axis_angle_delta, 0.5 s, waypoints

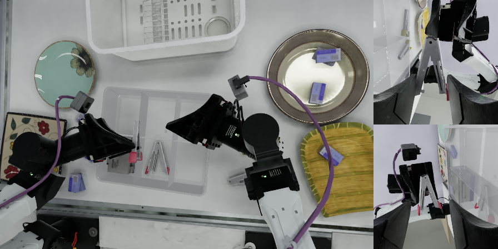R 306 -68 153, 42 88 -22, -14 -18 -97, 55. L 263 42 152, 34 -92 -19, 8 -17 98, 42. Camera 298 -197 707, 2 20 -98, 1 -98 -20

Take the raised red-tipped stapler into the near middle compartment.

right position: -0.8 1.5 3.6; rotation: 0.81 -0.51 0.29 13.3; gripper: 5.6
left position: 0.7 -2.3 3.7; rotation: -0.91 -0.35 0.22 10.3; gripper: 3.1
